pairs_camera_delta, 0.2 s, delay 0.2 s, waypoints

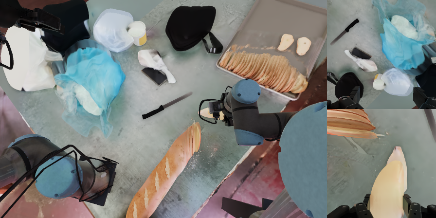R 272 22 843, 10 24 97, -10 -96 25, 57. L -315 -220 514, 19 -8 98, -97 -14 18, 88. Camera 892, -11 -38 -92

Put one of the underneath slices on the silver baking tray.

R: position x=+39 y=-94 z=-51 rotation rx=-0.2 ry=+0.3 rz=-0.7 grip=+1
